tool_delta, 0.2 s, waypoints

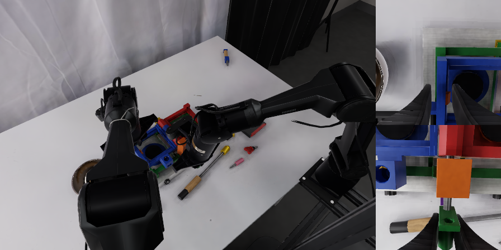R 18 619 344, -14 98 16, 78 1 62, 16. L -159 589 382, -8 99 13, 77 -3 64, 23. Camera 697, 0 79 61, 100 0 0

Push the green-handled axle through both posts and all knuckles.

R491499497500499499485 L500500500500500500499
